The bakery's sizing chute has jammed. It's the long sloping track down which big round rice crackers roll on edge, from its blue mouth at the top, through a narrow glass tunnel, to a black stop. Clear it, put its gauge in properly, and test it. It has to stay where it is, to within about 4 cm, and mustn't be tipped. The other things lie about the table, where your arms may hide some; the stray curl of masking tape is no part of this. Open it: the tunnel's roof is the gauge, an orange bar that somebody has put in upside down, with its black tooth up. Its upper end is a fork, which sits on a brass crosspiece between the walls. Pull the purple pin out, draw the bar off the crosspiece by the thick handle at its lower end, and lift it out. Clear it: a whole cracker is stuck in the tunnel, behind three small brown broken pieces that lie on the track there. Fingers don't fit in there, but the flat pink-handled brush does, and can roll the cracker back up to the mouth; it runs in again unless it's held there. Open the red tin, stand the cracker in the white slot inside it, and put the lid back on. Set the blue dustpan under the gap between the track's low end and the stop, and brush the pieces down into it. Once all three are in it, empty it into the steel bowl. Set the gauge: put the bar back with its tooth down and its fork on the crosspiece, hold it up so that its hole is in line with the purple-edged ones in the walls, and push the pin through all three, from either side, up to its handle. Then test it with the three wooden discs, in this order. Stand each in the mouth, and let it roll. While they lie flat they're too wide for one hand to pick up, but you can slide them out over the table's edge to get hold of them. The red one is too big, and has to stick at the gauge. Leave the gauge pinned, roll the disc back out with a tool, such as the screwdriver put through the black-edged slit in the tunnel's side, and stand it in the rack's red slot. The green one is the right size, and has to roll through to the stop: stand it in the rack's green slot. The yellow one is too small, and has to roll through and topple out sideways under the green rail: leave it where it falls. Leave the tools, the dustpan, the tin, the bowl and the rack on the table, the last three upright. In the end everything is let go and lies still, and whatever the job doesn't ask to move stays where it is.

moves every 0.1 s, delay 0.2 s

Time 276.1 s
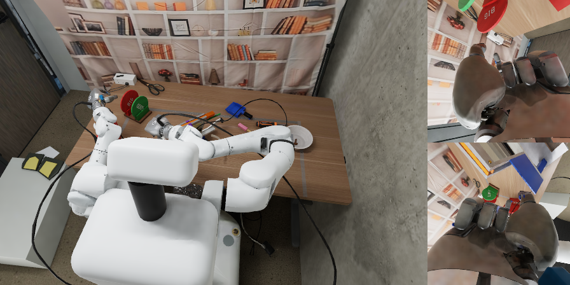C553 R435714419498594535554530422024e556678385 L367717492526571566408496540026e379718350

hold
hold
hold
hold
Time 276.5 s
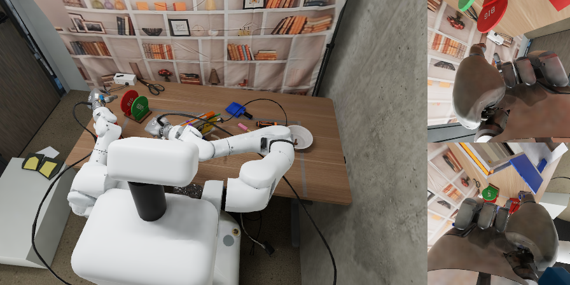C553 R435714419498594535554530422024e556678385 L367717492526571566408496540026e379718350

hold
hold
hold
hold
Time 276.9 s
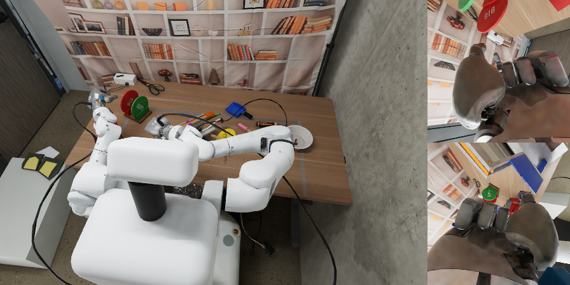C553 R435714419498594535554530422024e556678385 L367717492526571566408496540026e379718350

hold
hold
hold
hold
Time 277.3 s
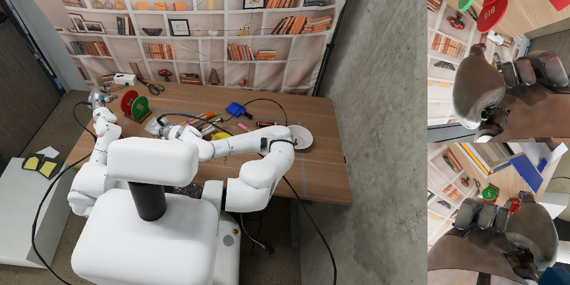C553 R435714419498594535554530422024e556678385 L367717492526571566408496540026e379718350

hold
hold
hold
R501486498
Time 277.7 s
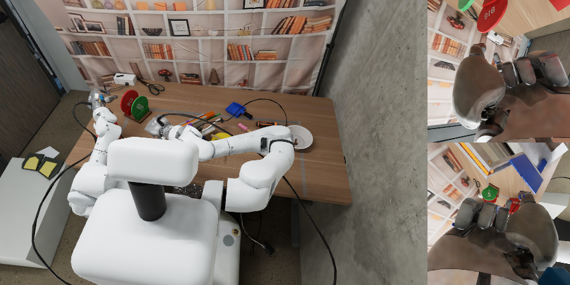C553 R435714419498594535554530422024e556677386 L367717492526571566408496540026e379718350

R501472496
R500457497501499499500
R501453498502498498500
R505460507503496493500
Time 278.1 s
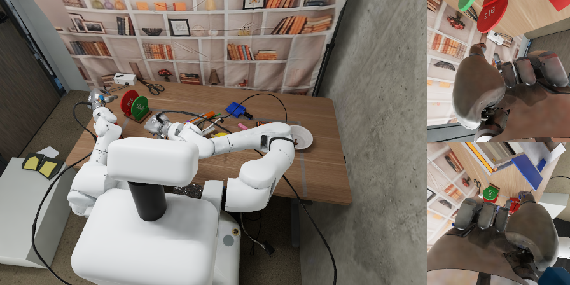C553 R436707417500594533555528421024e556672387 L367717492526571566408496540026e379718350

R509470512503494488500
R513477520504494485500
R514479524505494484500
R516483525504494482506
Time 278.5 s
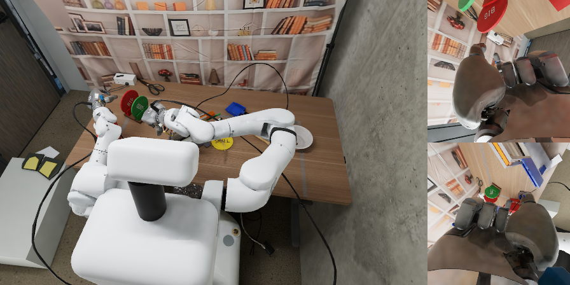C553 R439696420512593536565520427024e555659391 L367717492526571566408496540026e379718350

R515483525504494482506e496454503
R515483524504493483505e494453501
R515483525504493482500
R509490516503496489500
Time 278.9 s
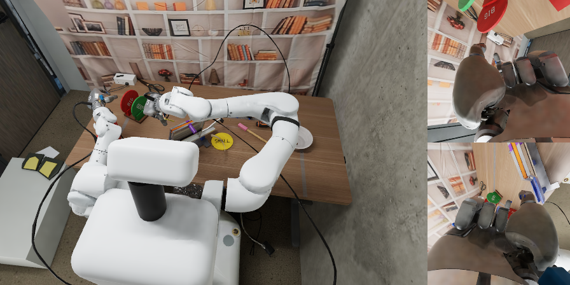C553 R446691428531586542575505434030e554644392 L367717492526571566408496540026e379718350

R508491514502497491500
R510494512501496489500e493473498
R510491514502496489500e491469497
R506494510502498494500
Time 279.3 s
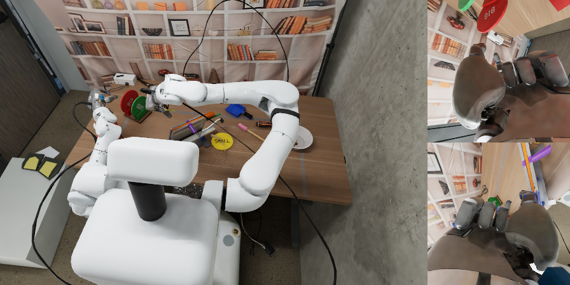C553 R449688433542579546579494439031e551634392 L367717492526571566408496540026e379718350

R505497507501498495500
R504498505501497494500
R505496506501498494500e493481496
R505496506501498495500e494479495
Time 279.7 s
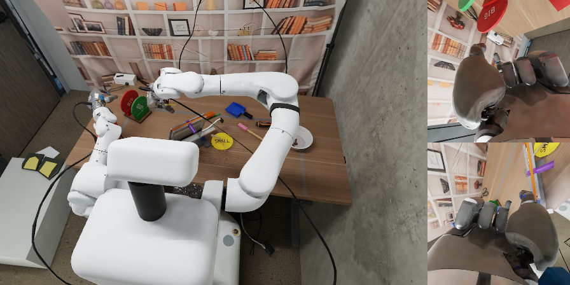C553 R451686437547573549580488442031e548626391 L367717492526571566408496540026e379718350

R505495508501498494500
R505497506500498494500
R504497505501498496500
R503499503
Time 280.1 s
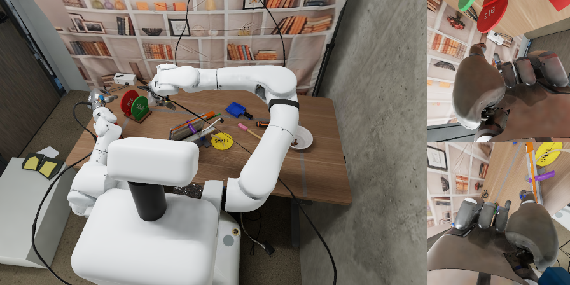C553 R453684439551569551581482444031e546621390 L367717492526571566408496540026e379718350

Re499493498
Re499493498
hold
hold
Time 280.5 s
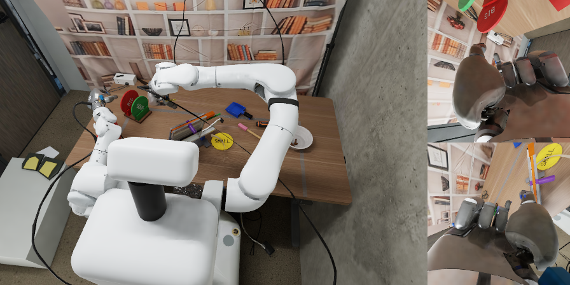C553 R454684440552568552581481444031e546619390 L367717492526571566408496540026e379718350

hold
hold
hold
hold
hold
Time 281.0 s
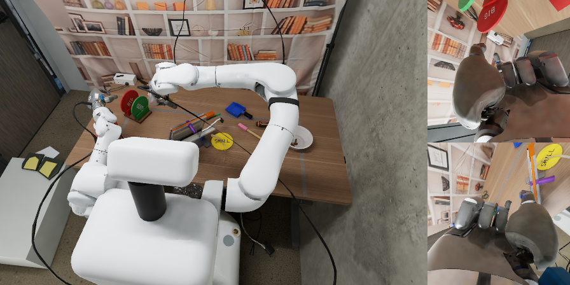C553 R454684440552568552581481444031e546619390 L367717492526571566408496540026e379718350

hold
hold
hold
hold
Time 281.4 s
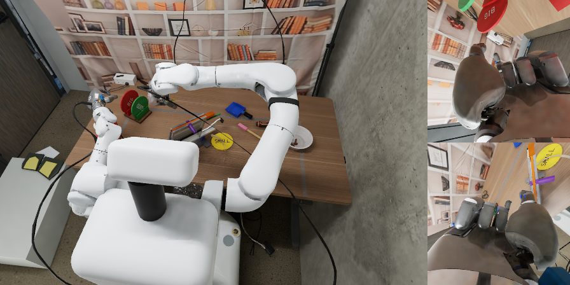C553 R454684440551568552581481444031e546619390 L367717492526571566408496540026e379718350

hold
hold
hold
hold
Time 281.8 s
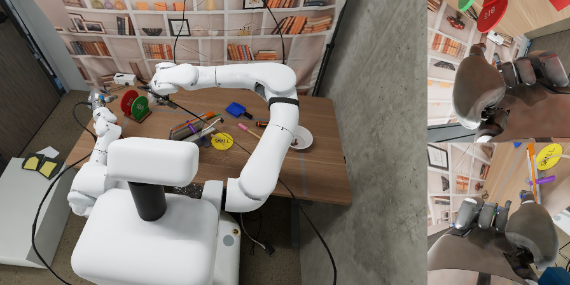C553 R454684440551568552581481444031e546619390 L367717492526571566408496540026e379718350

hold
hold
hold
hold
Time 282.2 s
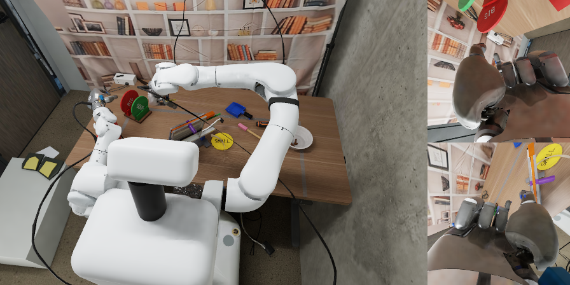C553 R454684440551568552581481444031e546619390 L367717492526571566408496540026e379718350

done
